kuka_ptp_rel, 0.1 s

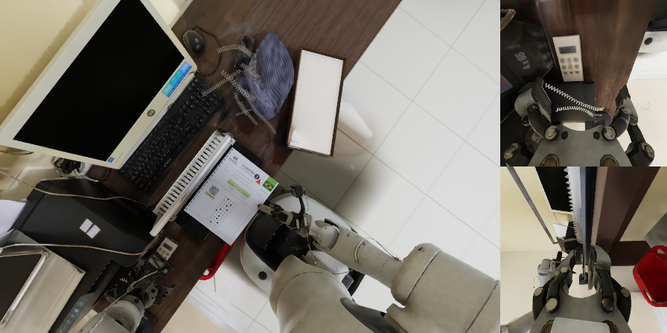R joints -130 -91 84 -95 -8 -44 3, 243 -136 23, 98 21 0, 0 0 -100, 26. L joints 41 -44 -39 -99 29 -54 -85, 389 220 80, 0 -14 -99, -100 5 -1, 116. Camera 373 -218 780, -3 -1 -100, -81 -59 3

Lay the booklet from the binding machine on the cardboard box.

R: PTP_REL {A1 0.09, A2 0.91, A3 -0.73, A4 -0.01, A5 0.18, A6 0.18, A7 -1.18}
L: PTP_REL {A1 -1.71, A2 0.13, A3 3.31, A4 0.68, A5 1.27, A6 1.19, A7 3.33}
L: GRIP(117.9)
